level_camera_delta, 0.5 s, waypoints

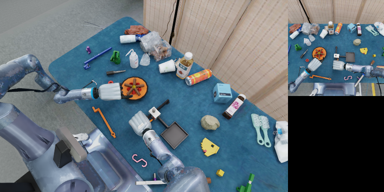R -19 808 239, -2 100 0, -67 -1 74, 14, tips -6 98 109, -21 114 140, -24 79 88, -41 80 79, -57 83 66. L -99 769 402, 55 81 19, 83 -51 -24, 72, tips 3 86 135, 19 145 151, 19 78 80, 37 82 73, 54 83 64. Camera 850, 0 89 46, 100 0 0

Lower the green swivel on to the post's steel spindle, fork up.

R500500500500500500486r500500500 L447479577452466491493t500500500i500497500
